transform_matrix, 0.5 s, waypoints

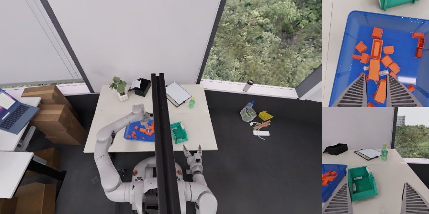R 356 -267 191, 93 -2 -37, -2 -100 0, 119. L 594 96 90, 10 -14 -98, -99 -9 -9, 45. Camera -92 4 1378, 57 -2 -82, -1 -100 2
right matrix: 0.369 -0.019 0.929 0.356 -0.007 -1.000 -0.018 -0.267 0.930 0.000 -0.369 0.191; gripper: 0.119
left matrix: 0.077 -0.992 0.101 0.594 -0.986 -0.091 -0.143 0.096 0.151 -0.088 -0.985 0.090; gripper: 0.045

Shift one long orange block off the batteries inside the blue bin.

left matrix: -0.083 -0.996 -0.018 0.605 -0.987 0.085 -0.136 0.094 0.137 0.006 -0.991 0.088
